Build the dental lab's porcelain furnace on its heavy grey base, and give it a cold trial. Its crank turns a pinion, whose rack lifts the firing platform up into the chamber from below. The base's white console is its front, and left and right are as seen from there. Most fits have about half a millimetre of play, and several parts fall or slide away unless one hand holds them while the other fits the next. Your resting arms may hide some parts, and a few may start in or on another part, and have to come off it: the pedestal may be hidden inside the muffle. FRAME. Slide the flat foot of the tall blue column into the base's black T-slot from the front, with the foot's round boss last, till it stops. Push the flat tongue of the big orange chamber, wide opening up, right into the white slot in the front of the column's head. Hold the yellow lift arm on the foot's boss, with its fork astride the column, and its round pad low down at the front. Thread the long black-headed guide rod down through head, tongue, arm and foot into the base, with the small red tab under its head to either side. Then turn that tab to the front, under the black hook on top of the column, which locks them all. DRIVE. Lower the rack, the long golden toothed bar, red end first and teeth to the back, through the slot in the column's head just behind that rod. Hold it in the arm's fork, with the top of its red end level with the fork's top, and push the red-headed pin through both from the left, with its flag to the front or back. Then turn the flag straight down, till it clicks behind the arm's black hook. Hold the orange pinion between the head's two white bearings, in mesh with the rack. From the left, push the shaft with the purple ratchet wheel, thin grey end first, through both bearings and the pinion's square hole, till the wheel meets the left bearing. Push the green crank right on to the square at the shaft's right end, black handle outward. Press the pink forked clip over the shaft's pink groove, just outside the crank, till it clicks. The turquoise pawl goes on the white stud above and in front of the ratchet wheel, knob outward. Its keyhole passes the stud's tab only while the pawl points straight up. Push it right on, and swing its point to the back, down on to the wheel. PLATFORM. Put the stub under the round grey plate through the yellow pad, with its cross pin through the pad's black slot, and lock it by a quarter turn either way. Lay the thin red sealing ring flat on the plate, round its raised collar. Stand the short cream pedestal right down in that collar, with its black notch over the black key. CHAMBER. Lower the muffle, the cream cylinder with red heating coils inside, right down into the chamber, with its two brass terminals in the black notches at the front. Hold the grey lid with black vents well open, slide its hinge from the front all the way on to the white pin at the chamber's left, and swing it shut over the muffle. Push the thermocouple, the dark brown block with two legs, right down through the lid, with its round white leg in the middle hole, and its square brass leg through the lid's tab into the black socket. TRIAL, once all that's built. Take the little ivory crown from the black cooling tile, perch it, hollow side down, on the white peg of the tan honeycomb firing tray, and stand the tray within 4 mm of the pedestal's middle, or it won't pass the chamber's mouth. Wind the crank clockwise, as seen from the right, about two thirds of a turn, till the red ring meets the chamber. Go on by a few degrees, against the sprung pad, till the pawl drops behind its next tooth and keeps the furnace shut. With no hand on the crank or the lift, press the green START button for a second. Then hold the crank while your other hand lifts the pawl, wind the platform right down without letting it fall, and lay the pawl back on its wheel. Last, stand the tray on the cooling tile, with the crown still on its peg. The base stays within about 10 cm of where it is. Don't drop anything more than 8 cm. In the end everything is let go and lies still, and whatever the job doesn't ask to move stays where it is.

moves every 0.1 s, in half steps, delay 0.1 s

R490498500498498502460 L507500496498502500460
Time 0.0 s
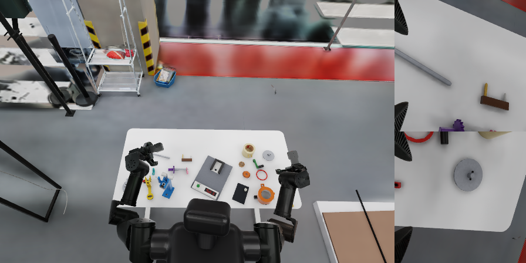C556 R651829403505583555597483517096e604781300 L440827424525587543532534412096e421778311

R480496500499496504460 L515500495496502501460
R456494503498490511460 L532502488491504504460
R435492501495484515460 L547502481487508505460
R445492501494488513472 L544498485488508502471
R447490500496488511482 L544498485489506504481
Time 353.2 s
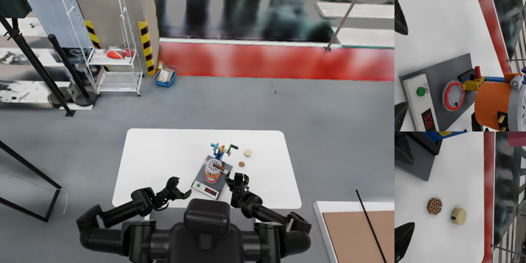C556 R576836400521548585598494479087e621771292 L493829376557557560573499432096e392756292

R541506551509520502500
R539508555511520502500
R535508554508520500500
R530508557508520500500
R526508558508520500500e440532526
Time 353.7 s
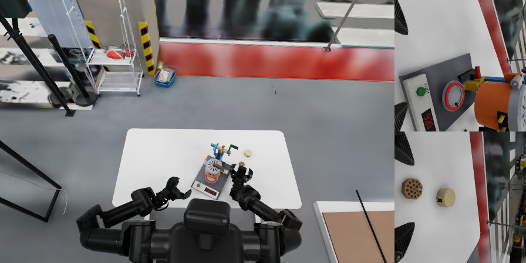C556 R587838414537541583592497461087e612777297 L493829376557557560573499432096e392756292

R520508549506518501500e443528523
R513510534504512501500
R508508529504510501500
R507506527502510502500
R501504524502508500500
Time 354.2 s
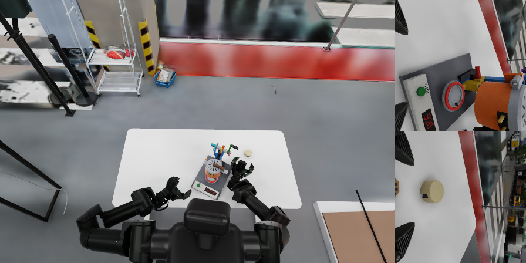C556 R593839424548537580586499449087e601782303 L493829376557557560573499432096e392756292

R500502520502506500500
R499504515502506500500
R501502514502506500500
R501504514500506502500
R501502514502506502500
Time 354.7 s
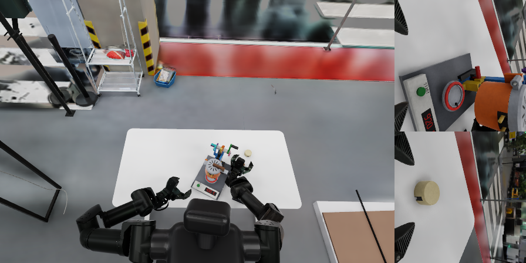C556 R594840429553535577583500444087e594782308 L493829376557557560573499432096e392756292

R500502512
R497504505
hold
hold
hold
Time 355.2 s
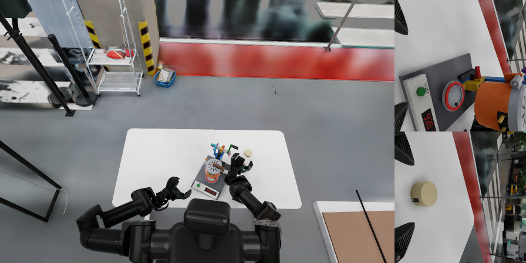C556 R594840430554534577581501442087e591782310 L493829376557557560573499432096e392756292

R507508515500504500487
R516514529500506500487
R511508522500504500489
R510506518500502500495
R512510520
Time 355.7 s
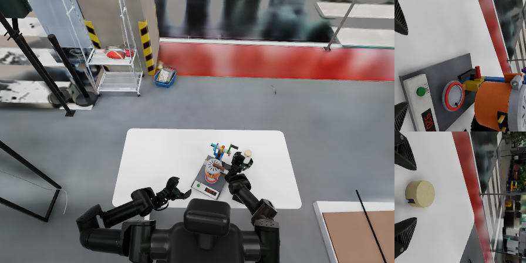C556 R597842434556534575580500440075e586782314 L493829376557557560573499432096e392756292

R514508522
R512506518
R509506513498502500500
R508506511
R507506513
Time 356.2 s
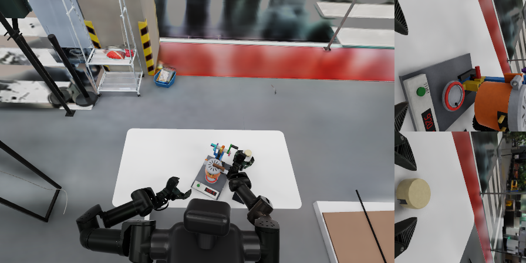C556 R600844439557535575580500439074e582780318 L493829376557557560573499432096e392756292

R506506511
R506504511
R504502507
hold
hold
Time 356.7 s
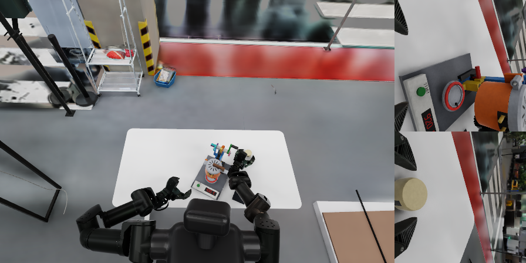C556 R601845441557535574579500439074e579778321 L493829376557557560573499432096e392756292

hold
hold
R500502500500502502460
R500502500500502500460
R498500500500500500460
R498500500500500500460
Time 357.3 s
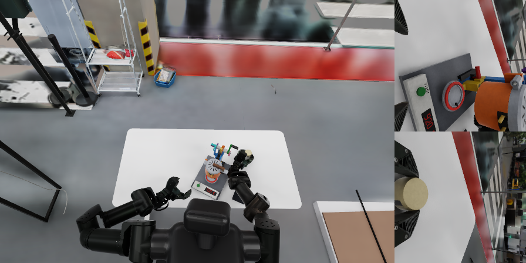C556 R601845441557535574579500439051e578778321 L493829376557557560573499432096e392756292

R502500498500500500460
R502502498500500500460
hold
hold
hold
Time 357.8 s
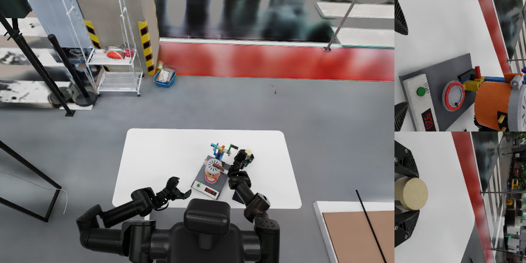C556 R602845441557535574579500439051e578778321 L493829376557557560573499432096e392756292

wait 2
R500490500
R500478500
R503452493500498498490
R504432487500494498490
R495436466501482494490
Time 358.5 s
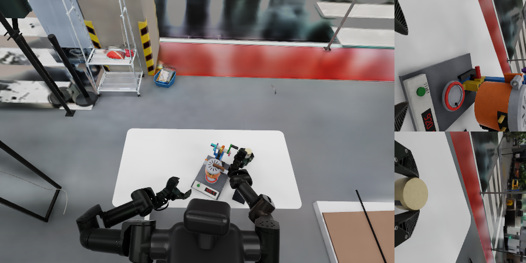C556 R600838440557535575580500440051e586779317 L493829376557557560573499432096e392756292

R487448443500474490490
R476478431496472489490
R469490435496472491490
R465496438495474493490
R462502440495476493490
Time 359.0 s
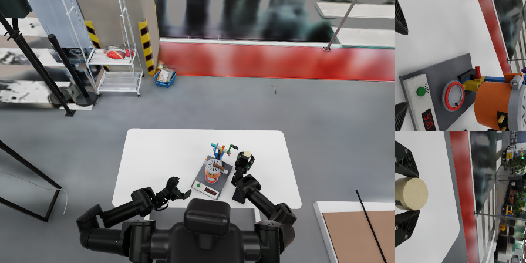C556 R593828428541533585591494458051e608777303 L493829376557557560573499432096e392756292

R458504443495476493490e538492454
R453508440493474493490e534490455
R476504462495486497490
R476502470497486495490
R454502462498478492490
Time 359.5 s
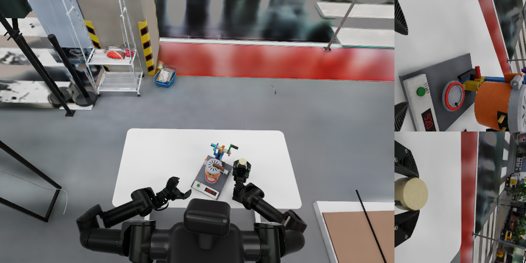C556 R584829415526535590596489476051e617774294 L493829376557557560573499432096e392756292

R446508456496474493490
R446510456495474495490
R445506458497472495490
R452506463497476495490
R453506458495476495490
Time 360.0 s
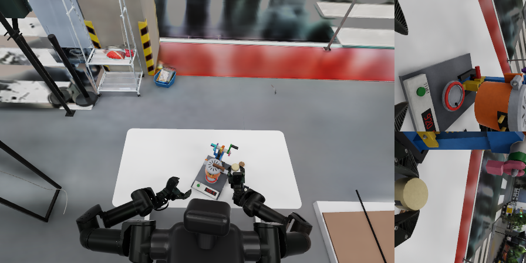C556 R569830406507536593599484499051e622770291 L493829376557557560573499432096e392756292

R448502455496472499490
R455502456494476499490
R462498450492478502490
R457490445491478506490e524476477
R462492440489478506490e524474475
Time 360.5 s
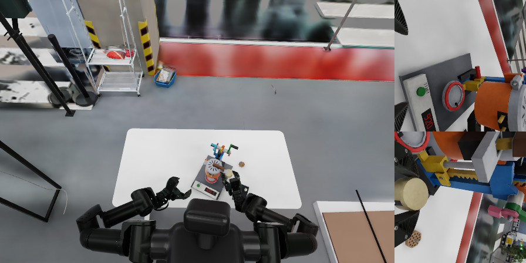C556 R557830394486541590596485522051e627765288 L493829376557557560573500432096e392756292

R458488443489478508490
R459484447490480510490
R458484451490480510490
R447494482498480511490
R441504510505480513490
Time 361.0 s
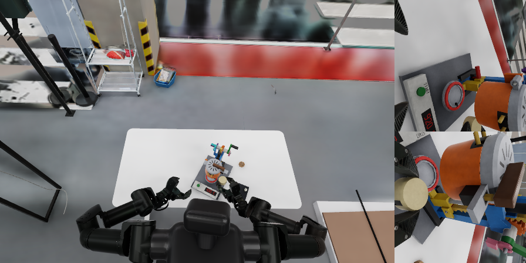C556 R544826382465546582591496541051e631760284 L493829376557557560573499432096e392756292

R445506521505484513490
R463506528505492507490
R472506532509496502490
R477508527507496503490
R482506522505496503490
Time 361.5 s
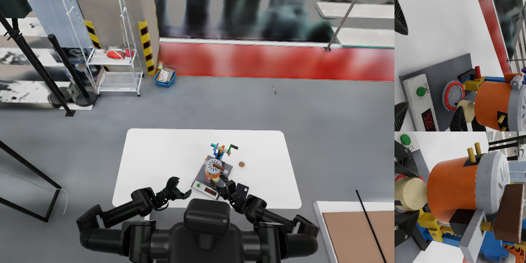C556 R534828387454539580587500550051e626766287 L493829376557557560573500432096e392756292

R485504519
R487504517504498499490
R488504513
R492504512502498502490
R490502512e487516498
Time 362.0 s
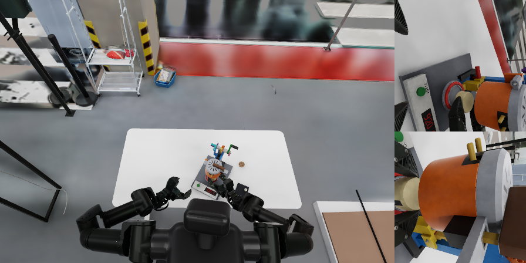C556 R530829391452536580586500552051e623770289 L493829376557557560573500432096e392756292

R492504512504500501490e485516499
R493502507
R498504502
hold
hold
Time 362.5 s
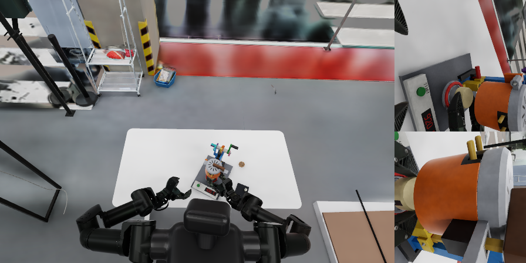C556 R529830393451534580585500552051e621772289 L493829376557557560573500432096e392756292

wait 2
R500504500500506500490
R502510500500514500490
R499516496500510500490
R497518495
R502514498
R500512498
